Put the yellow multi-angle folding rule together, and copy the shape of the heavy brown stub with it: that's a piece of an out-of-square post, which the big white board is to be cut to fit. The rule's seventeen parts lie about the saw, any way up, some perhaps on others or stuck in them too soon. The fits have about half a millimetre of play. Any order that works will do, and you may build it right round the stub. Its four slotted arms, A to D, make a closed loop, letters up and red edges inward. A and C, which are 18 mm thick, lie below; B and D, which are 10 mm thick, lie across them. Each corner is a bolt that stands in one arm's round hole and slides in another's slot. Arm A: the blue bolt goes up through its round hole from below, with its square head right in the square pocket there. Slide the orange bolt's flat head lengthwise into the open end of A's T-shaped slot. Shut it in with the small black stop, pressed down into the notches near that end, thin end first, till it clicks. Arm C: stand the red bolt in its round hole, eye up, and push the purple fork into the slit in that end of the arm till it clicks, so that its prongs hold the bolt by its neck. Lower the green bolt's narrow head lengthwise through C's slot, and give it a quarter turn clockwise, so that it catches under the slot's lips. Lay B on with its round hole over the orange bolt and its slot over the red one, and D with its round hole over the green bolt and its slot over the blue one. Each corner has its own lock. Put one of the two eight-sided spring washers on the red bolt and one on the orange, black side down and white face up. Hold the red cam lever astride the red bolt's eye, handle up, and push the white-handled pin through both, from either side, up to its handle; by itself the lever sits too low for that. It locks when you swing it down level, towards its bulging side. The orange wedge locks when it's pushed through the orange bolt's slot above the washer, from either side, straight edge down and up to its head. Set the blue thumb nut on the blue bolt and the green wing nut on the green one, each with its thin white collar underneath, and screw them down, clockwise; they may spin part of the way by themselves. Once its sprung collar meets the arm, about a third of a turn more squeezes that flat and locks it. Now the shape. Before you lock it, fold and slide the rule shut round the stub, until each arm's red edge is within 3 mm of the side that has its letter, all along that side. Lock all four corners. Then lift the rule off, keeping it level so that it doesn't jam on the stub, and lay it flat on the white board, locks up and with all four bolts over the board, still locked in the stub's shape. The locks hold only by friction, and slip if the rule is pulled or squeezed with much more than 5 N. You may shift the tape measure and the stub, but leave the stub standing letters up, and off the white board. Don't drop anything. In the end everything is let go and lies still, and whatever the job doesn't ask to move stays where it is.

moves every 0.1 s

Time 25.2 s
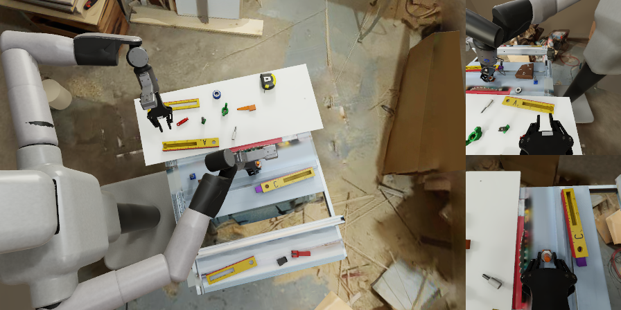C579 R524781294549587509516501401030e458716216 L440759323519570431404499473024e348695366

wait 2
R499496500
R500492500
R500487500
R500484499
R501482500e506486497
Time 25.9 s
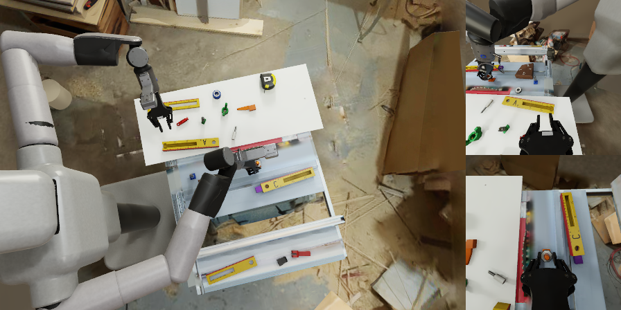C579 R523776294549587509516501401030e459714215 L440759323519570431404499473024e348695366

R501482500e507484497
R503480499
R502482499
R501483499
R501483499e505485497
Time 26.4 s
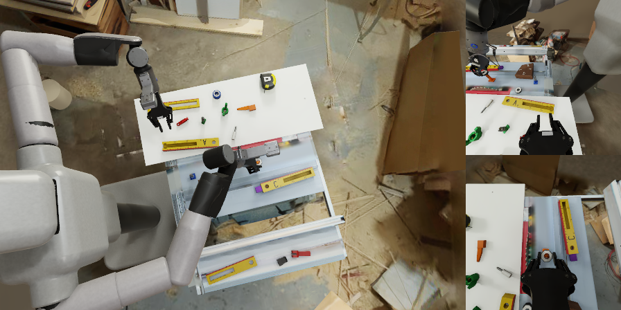C579 R523768294549587509516501401030e461709214 L440759323519570431404499473024e348695366

R501489500e504487498
R503494499
hold
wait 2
R500493499
R500485499
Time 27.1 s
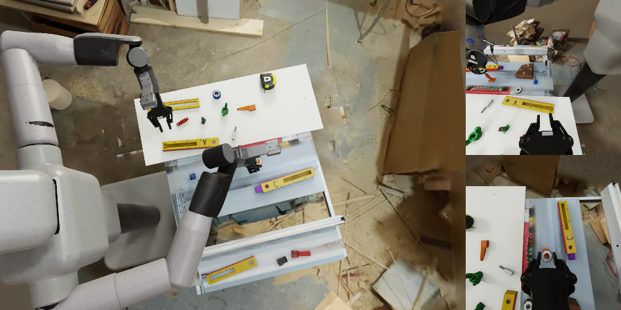C579 R523764294549587508516500401030e462706213 L440759323519570431404499473024e348695366

R489475501500487500490
R476470503500474500490
R460478501500472500490
R448490501500474499490
R440503503500475500490
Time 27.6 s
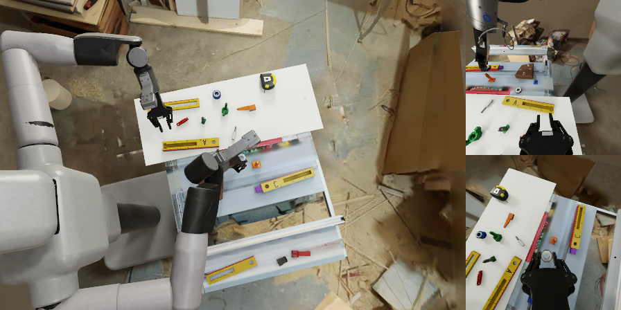C579 R505755296541587528555500416030e465703200 L440759323519570431404499473024e348695366

R440512502500477500490e502501476
R441518501500478500490e501502481
R443521500499479500490
R445527500499478500490
R445533501499476501490
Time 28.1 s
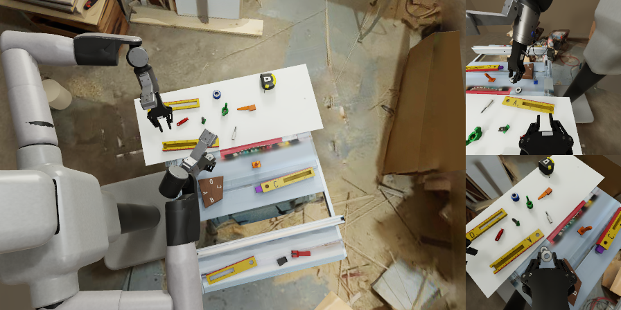C579 R476765299528586542584500445030e465706191 L440759323519570431404499473024e348695366

R457539499499475501490
R470542499499474501490
R485534496498486501490
R496523496498497501490
R500510499
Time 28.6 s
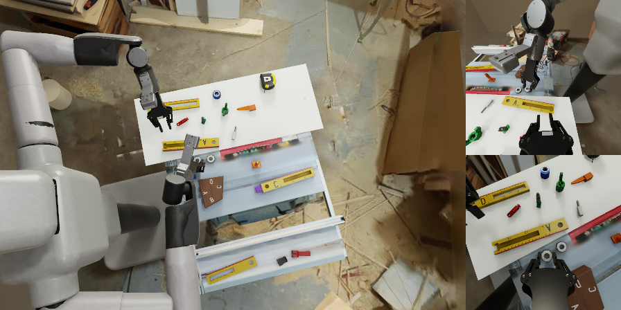C579 R466779299515587547595500470030e464712188 L440759323519570431404499473024e348695366

R499504500
hold
hold
R500504500501501500490
R500506500
R500508499
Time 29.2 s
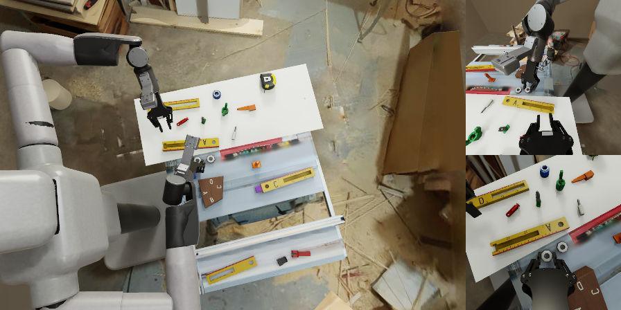C579 R466781299515587548595501469030e463713188 L440759323519570431404499473024e348695366

R500506499501500499490
R500506499
R498507499
R499504500
hold
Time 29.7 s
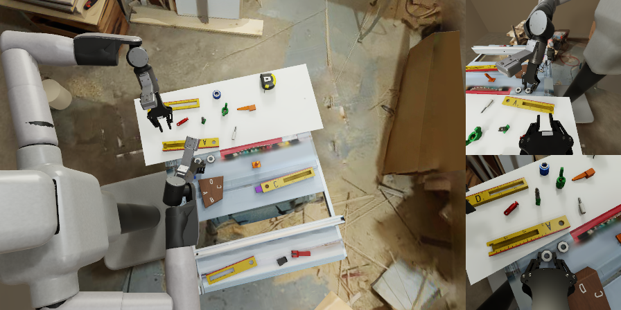C579 R466783299516586548595500469030e463714188 L440759323519570431404499473024e348695366

hold
hold
R500501500500500500514
R500501500500500500512
R500500500500500500510
hold
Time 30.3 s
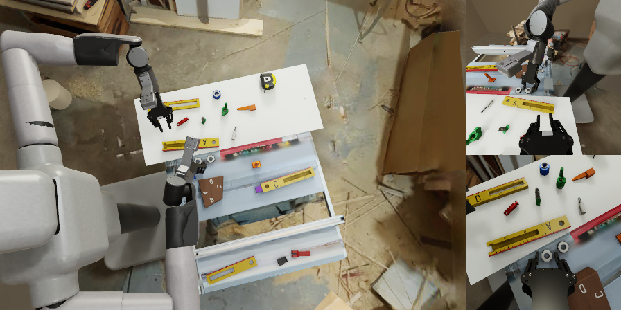C579 R466783299516586548595500469041e463714188 L440759323519570431404499473024e348695366

hold
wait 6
R499497499
R499494498
R499488497
R501484496
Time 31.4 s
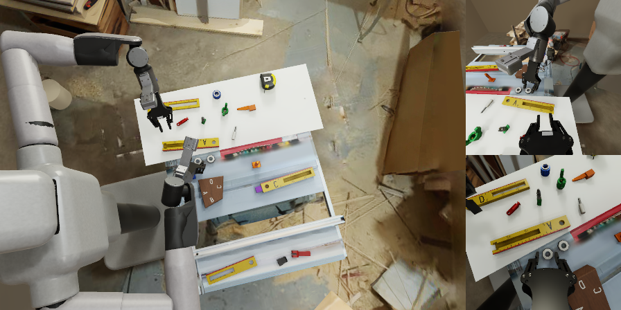C579 R465780298515586548595500469041e463713187 L440759323519570431404499473024e348695366

R515468494500509500500
R529455492500518500500
R546453495501518499500
R555461496501516499500
R565470495500517498500
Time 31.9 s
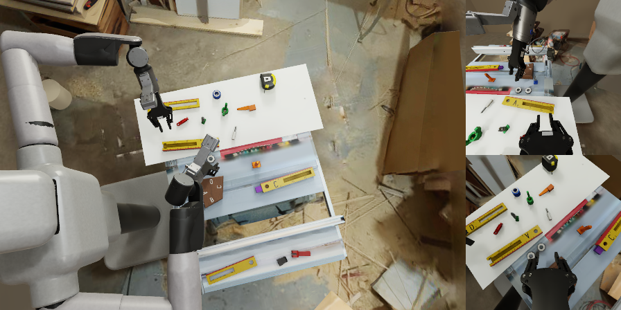C579 R483763294527587542583501444041e465706187 L440759323519570431404499473024e348695366

R566475496500516499500
R566483497500516499500
R568488498500517499500
R561508500500520500500e498506526
R555523501500524500500e495515533
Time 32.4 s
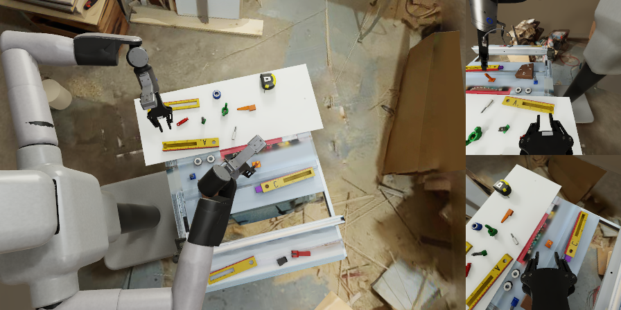C579 R514757292539586532564500423041e466703194 L440759323519570431404499473024e348695366

R528529503500514501500
R509523504500504501500
R502512502
R500505500
hold
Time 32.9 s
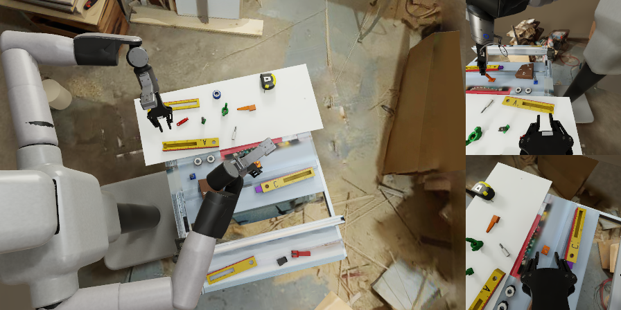C579 R521767293542587527554500416041e465707201 L440759323519570431404499473024e348695366

hold
R500502500500500500483
R501504500500501500483
R501505501500501500489
R501505501
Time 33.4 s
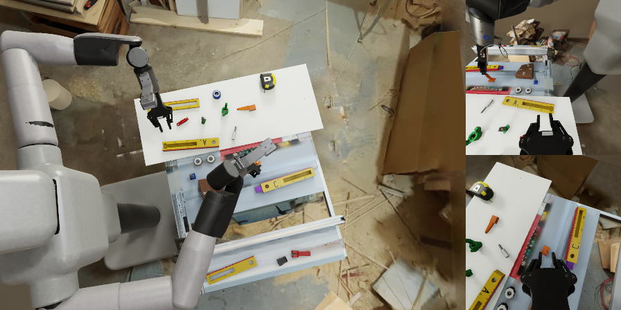C579 R521768294542587527553501415025e464707201 L440759323519570431404499473024e348695366

R500505501500501500500
R501505500
R502509501
R503512501
R502512501
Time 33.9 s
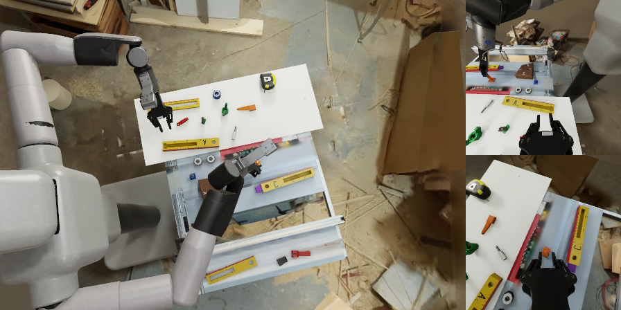C579 R522771294542586527552501415025e464709202 L440759323519570431404499473024e348695366

R502510501
R501508501
R501507501
R501506501
R501506500
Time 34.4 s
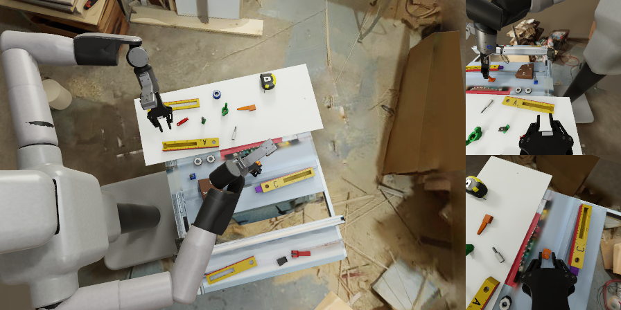C579 R523775295542587527552501415025e463710204 L440759323519570431404499473024e348695366

R501507500
R501505500
R501502500
hold
hold
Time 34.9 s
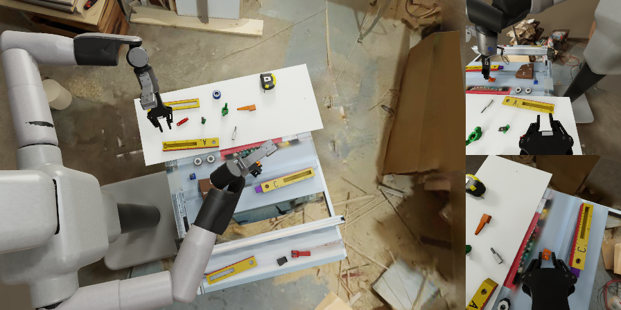C579 R523776295542587527552501415025e463710204 L440759323519570431404499473024e348695366

hold
R500500500500501499476
R500500500500501499476
R499501501500500500488
R499501500500500500488
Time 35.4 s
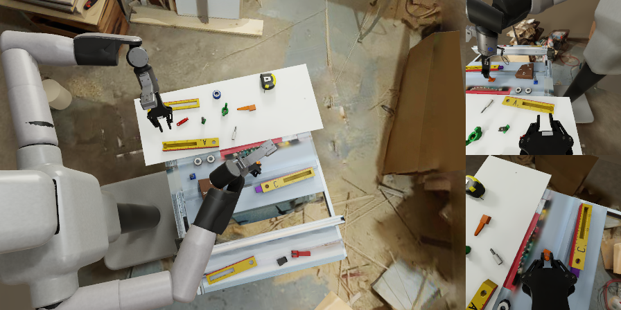C579 R523776295543586526552500414014e463710204 L440759323519570431404499473024e348695367

R499501500500500500488
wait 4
R500497499 L502491499507512495523
R500493499 L503483498514523490523
R500490500 L511481496517528487515
R502487501 L513486494516528488500
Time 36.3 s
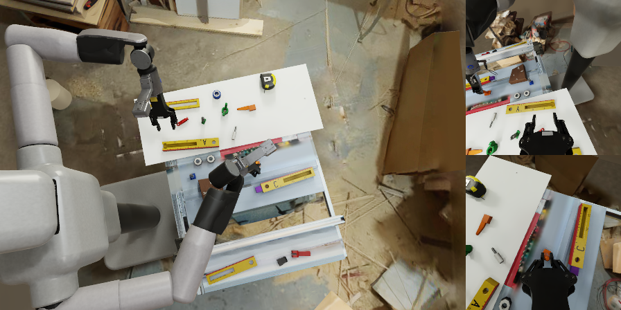C579 R523775295543586526552500414014e463709202 L442755323509581441401515505046e355691369

R500478496500487500490 L516492493516528488500
R499468491500474500490 L518496492517527488500
R502466476500470499490 L520500490517527488500
R499470467500470499490 L521503489516528488500
R497477457499470499490 L521508489516528489500
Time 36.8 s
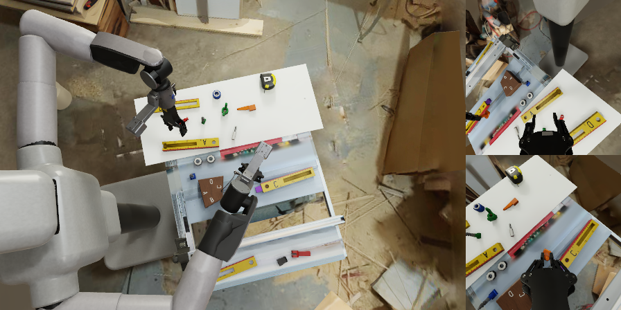C579 R519763287525587544585502448014e466698188 L452755319505594465422526557047e373680370

R495481453499469498490 L520511489516528489500
R494487449499467498490e495462460 L519514489516528489500e535479493
R493491446499466499490e493469467 L518516489516527489500e533483492
R494496450499466499490 L514519492517527490500
R497500456499468499490 L511521491516528490500
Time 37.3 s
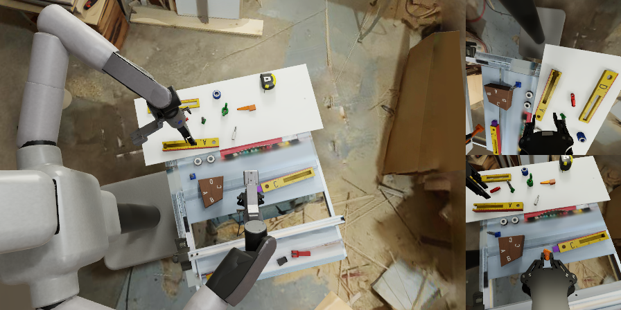C579 R513760266496586551600501507014e465685173 L462763316516598491465514592047e389673367

R499505470499470499490 L507522492516528490500
R501509480499470499490 L504523493516528490500
R501506493499483500490 L500523495508516495500e509517501
R502503499499497500490 L496522496501504501500e505520502
L499513499
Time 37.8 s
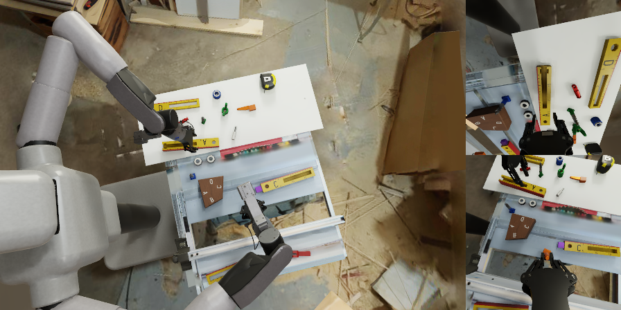C579 R512762259481587546592501538014e466686178 L464773314525597501494501600047e395677366

L500504500
hold
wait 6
L501505501
L501511502501500499500
L500514501
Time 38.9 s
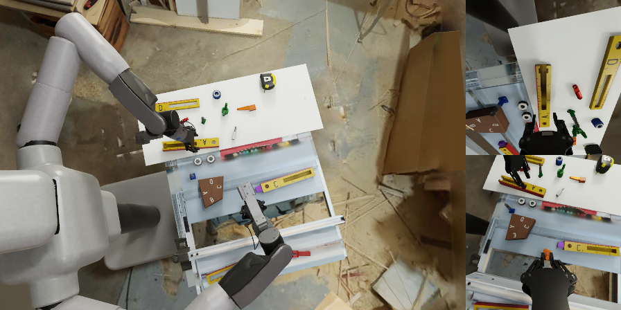C579 R512762259481587546593500538014e466685178 L466775315527596502494500600047e396679366

L498514499
L500512499
L500510499
L499509500
L499509500
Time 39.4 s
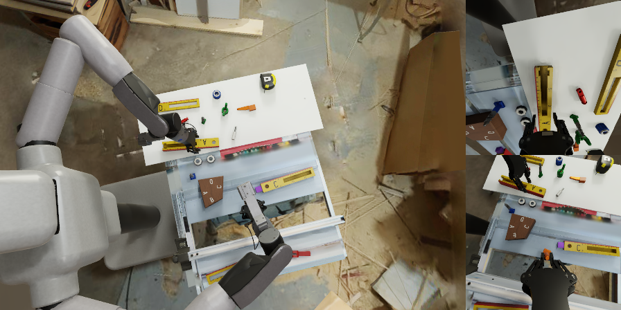C579 R512762259481587546593500538014e466685178 L466780315527596502494500600047e398680365

L499509500
L499508499
L499505499
L499503499
L499502500
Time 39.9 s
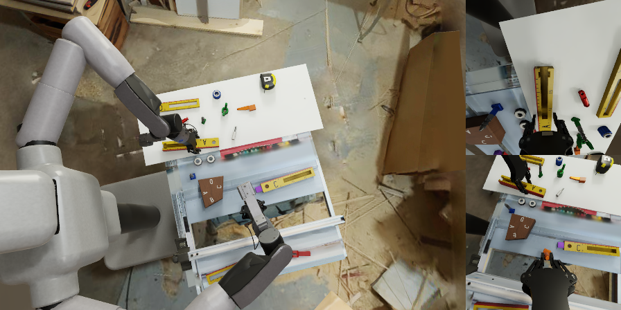C579 R512762259481587546593500538014e466685178 L466782315526596502494500600047e399681365

L498501500
L498501499
L498501499
L499501499
L499501499
L498501499
L498501499
L499501500
L499501500
L498501499
L498501499500500500460
L498501500500500500460
L498501500500500501465
L498502500500500501465
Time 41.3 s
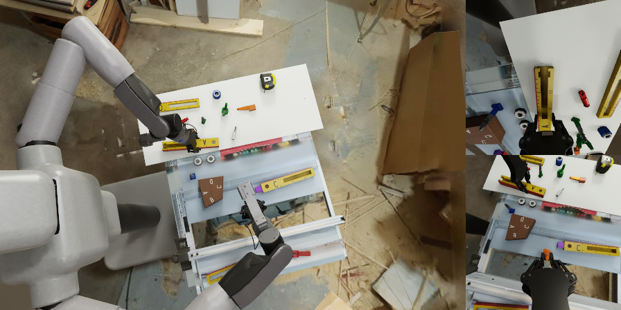C579 R512762259481587546593500538014e466685178 L466782315526596502493500600036e399681365

L499501499500500500465
L499501499
L498502500
L498502500
L498501500
L498501499
L498502499
L498502499
L498501499
L498501499
L498502499
L498502499
L498501499
L498501499
L498498499
L498494499
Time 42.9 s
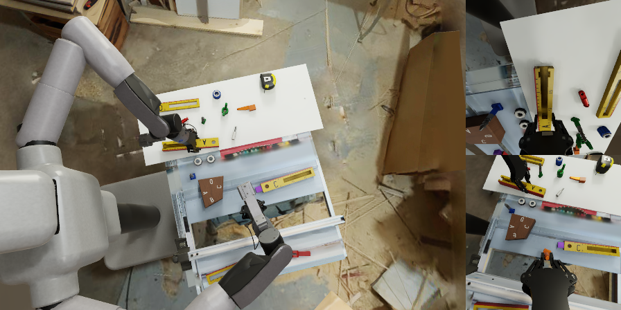C579 R512762259481587546593500538014e466685178 L466782315527596502493500600036e399681365

L499491500
L500490499
L493486501500510500490
L485483504500520500490
L472486511499524500490
